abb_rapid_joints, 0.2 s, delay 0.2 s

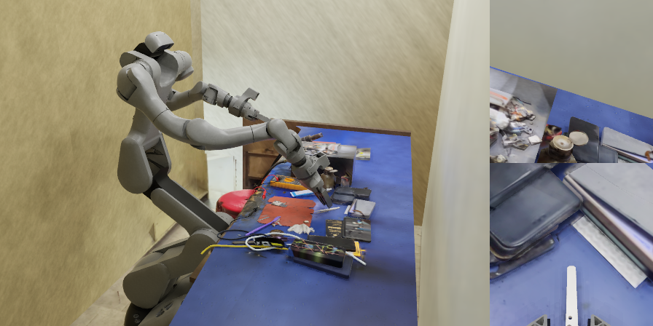R joints -22 -6 -41 -62 7 -60 32, 685 52 34, 38 42 -83, 75 -67 0, 24. L joints 122 26 -21 -167 -66 31 42, 427 265 265, 93 3 -37, 15 -94 30, 119. Camera 975 -1661 825, -33 88 -34, 94 35 0
T_ROB_R: MoveAbsJ [-22.1,-6.2,-41.4,-61.7,6.7,-59.7,32.4], vmax, fine, tool0;
T_ROB_R: g_MoveTo 23.7;
T_ROB_L: MoveAbsJ [122.1,25.7,-21.4,-166.8,-66.1,31.2,41.5], vmax, fine, tool0;
T_ROB_L: g_MoveTo 119.0;

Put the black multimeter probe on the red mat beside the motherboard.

T_ROB_R: MoveAbsJ [-24.2,-10.8,-39.9,-75.9,7.4,-69.7,33.5], vmax, fine, tool0;
T_ROB_R: g_MoveTo 24.5;
